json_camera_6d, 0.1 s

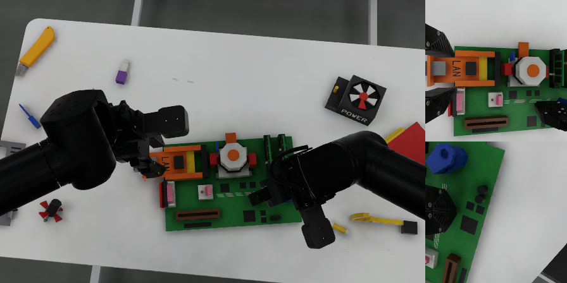R 95 126 1146, -34 26 90, -86 30 -41, 0. L -114 31 1087, 28 27 92, 7 95 -30, 45. Camera 1158, 0 -31 -95
{"right": {"position": [0.095, 0.126, 1.146], "rotation": [0.379, 0.917, -0.123, -0.860, 0.301, -0.412], "gripper": 0.000}, "left": {"position": [-0.114, 0.031, 1.087], "rotation": [0.957, -0.152, -0.246, 0.074, 0.951, -0.301], "gripper": 0.045}}

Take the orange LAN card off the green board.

{"right": {"position": [0.102, 0.139, 1.154], "rotation": [0.388, 0.910, -0.144, -0.865, 0.305, -0.399], "gripper": 0.000}, "left": {"position": [-0.142, 0.033, 1.094], "rotation": [0.984, -0.118, -0.136, 0.072, 0.951, -0.301], "gripper": 0.044}}
